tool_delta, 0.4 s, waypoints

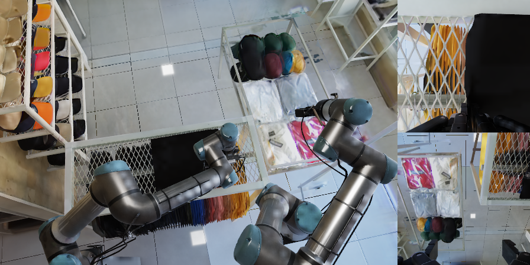R 421 1005 528, -9 87 48, -98 0 -18, 88. L 128 1401 476, 0 100 0, -99 0 -17, 9. Camera 2039, 0 92 40, 100 0 0

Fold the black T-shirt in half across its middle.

L500500470500500500540
